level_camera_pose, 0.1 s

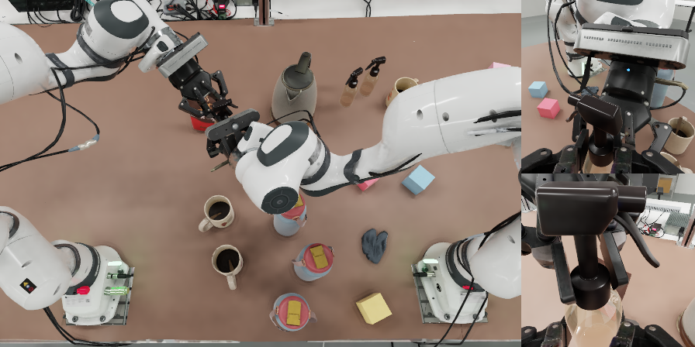R -112 764 424, -40 55 74, 88 1 47, 43. L -108 692 419, 64 50 -59, -68 0 -74, 27. Camera 1036, -2 93 36, 100 2 0
R472691356460555574588501547043 L473673355564550441432500426027

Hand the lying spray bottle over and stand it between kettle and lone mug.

R472691356460555574588501547005 L473673355564550442432500426005
